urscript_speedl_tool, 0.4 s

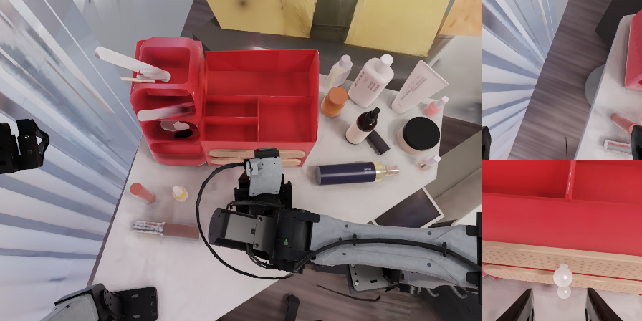R 33 667 176, -10 57 82, 99 1 12, 36. L -355 502 177, -5 89 46, 99 0 11, 98. Camera 798, 0 96 28, 100 0 0

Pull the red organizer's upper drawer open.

speedl(in_tool([-0.004, 0.000, 0.029, 0.00, -0.01, 0.00]), a=5) # right
rq_move(162) # right
speedl(in_tool([0.000, 0.000, 0.000, 0.00, 0.00, 0.00]), a=5) # left
rq_move(0) # left
